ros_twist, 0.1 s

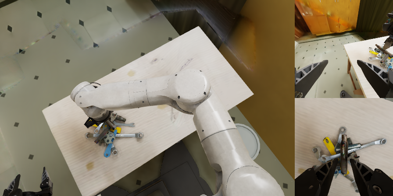R 433 -8 71, 1 0 -100, 25 -97 0, 34. L 363 298 168, 81 -22 -55, -28 -96 -3, 82. Camera 158 -44 972, 28 -17 -95, -53 -85 0

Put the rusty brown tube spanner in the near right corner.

right_twist: {linear: {x: 0.007, y: 0.001, z: 0.014}, angular: {x: 0.01, y: -0.02, z: 0.00}}
right_gripper: {position: 0.034}
left_twist: {linear: {x: 0.000, y: 0.000, z: 0.000}, angular: {x: 0.00, y: 0.00, z: 0.00}}
left_gripper: {position: 0.082}
